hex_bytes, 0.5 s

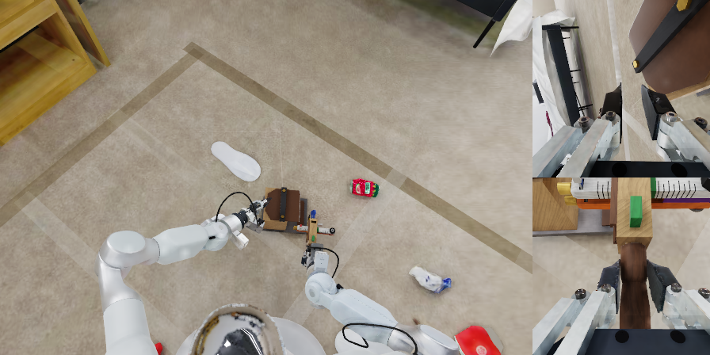R 204 1408 348, 4 78 62, 100 2 -9, 24. L 33 1328 524, 65 43 63, -35 90 -26, 19. Camera 1531, 2 90 43, 100 -2 0

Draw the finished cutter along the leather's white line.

75EB5B83B7DD80D819FFF800800800800800800CE2
